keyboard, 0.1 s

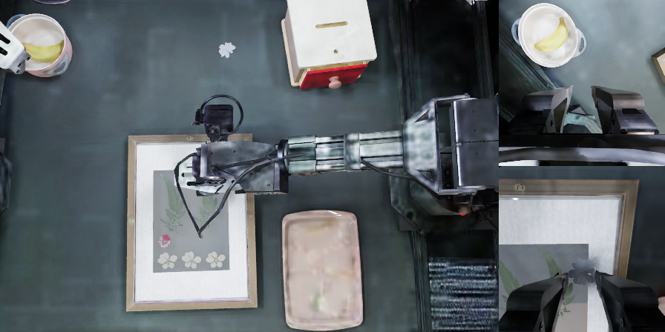R -18 756 79, 2 100 -1, 100 -2 3, 28. L -361 644 262, 1 100 1, 82 0 -57, 24. Camera 810, 4 99 14, 100 -4 0

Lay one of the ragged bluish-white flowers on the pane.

R> s9 x2 L> x1
